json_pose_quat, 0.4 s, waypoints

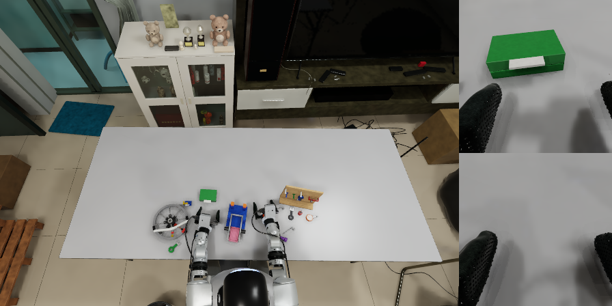R 385 -136 21, 94 15 -30, 14 -99 -5, 78. L 349 133 30, 95 -18 -26, -20 -98 -3, 78. Camera 28 42 1169, 49 -1 -87, -1 -100 0
{"right": {"position": [0.385, -0.136, 0.021], "rotation": [0.062, -0.806, -0.044, -0.587], "gripper": 0.078}, "left": {"position": [0.349, 0.133, 0.030], "rotation": [0.050, 0.788, -0.087, 0.608], "gripper": 0.078}}

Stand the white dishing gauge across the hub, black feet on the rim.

{"left": {"position": [0.314, 0.155, 0.042], "rotation": [0.067, 0.789, -0.024, 0.610], "gripper": 0.069}}
